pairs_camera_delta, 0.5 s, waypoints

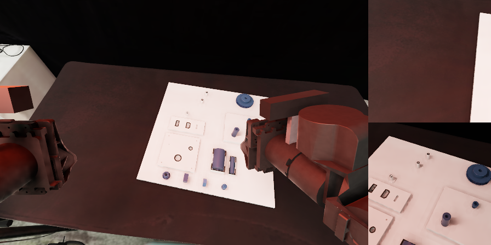R 154 55 410, -19 -35 92, 97 -18 13, 39. L -216 70 325, -3 -27 96, 100 0 3, 25. Camera 528, 1 -53 -85

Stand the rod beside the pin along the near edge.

R: position x=+33 y=-44 z=+38 rotation rx=+1.3 ry=-0.6 rz=-2.3 grip=+1 | L: position x=+0 y=+0 z=+0 rotation rx=-0.1 ry=+0.0 rz=+0.0 grip=+1
